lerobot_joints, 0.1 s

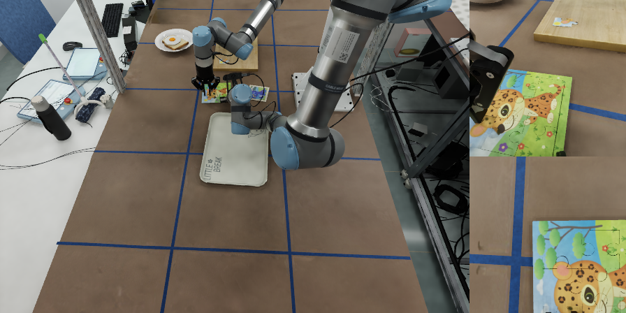R joints 32 -23 50 -76 110 153, 549 45 29, 0 -1 -100, -100 -6 0, 22. L joints -27 -120 -70 -169 -106 -10, 432 76 19, 18 -67 -72, -97 -25 -1, 0. Camera 375 1115 984, 3 -59 -81, -100 -3 -1
{"right_j1.pos": 32.3, "right_j2.pos": -23.4, "right_j3.pos": 49.5, "right_j4.pos": -76.2, "right_j5.pos": 110.5, "right_j6.pos": 153.2, "right_grip.pos": 25, "left_j1.pos": -27.3, "left_j2.pos": -119.7, "left_j3.pos": -70.1, "left_j4.pos": -169.1, "left_j5.pos": -105.9, "left_j6.pos": -10.1, "left_grip.pos": 0}

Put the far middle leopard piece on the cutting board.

{"right_j1.pos": 32.2, "right_j2.pos": -23.1, "right_j3.pos": 48.9, "right_j4.pos": -75.9, "right_j5.pos": 110.4, "right_j6.pos": 153.9, "right_grip.pos": 25, "left_j1.pos": -27.3, "left_j2.pos": -119.6, "left_j3.pos": -70.2, "left_j4.pos": -168.8, "left_j5.pos": -106.0, "left_j6.pos": -10.2, "left_grip.pos": 0}
